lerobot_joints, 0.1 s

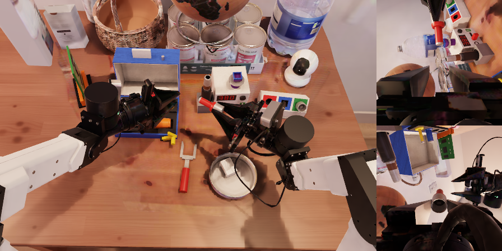R joints 13 110 40 73 -44 13, 392 -69 178, 51 86 5, -85 49 21, 26. L joints -24 97 52 30 32 -80, 405 37 195, 57 -79 -24, -10 22 -97, 30. Camera 4 -3 778, 49 1 -87, 3 -100 1
{"right_j1.pos": 13.5, "right_j2.pos": 109.8, "right_j3.pos": 39.8, "right_j4.pos": 73.1, "right_j5.pos": -43.9, "right_j6.pos": 13.1, "right_grip.pos": 30, "left_j1.pos": -23.7, "left_j2.pos": 97.3, "left_j3.pos": 52.0, "left_j4.pos": 30.3, "left_j5.pos": 31.6, "left_j6.pos": -79.9, "left_grip.pos": 35}

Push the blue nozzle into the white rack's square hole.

{"right_j1.pos": 12.4, "right_j2.pos": 96.6, "right_j3.pos": 35.7, "right_j4.pos": 49.9, "right_j5.pos": -29.0, "right_j6.pos": 7.5, "right_grip.pos": 16, "left_j1.pos": -24.8, "left_j2.pos": 94.9, "left_j3.pos": 53.7, "left_j4.pos": 16.6, "left_j5.pos": 21.7, "left_j6.pos": -62.5, "left_grip.pos": 35}
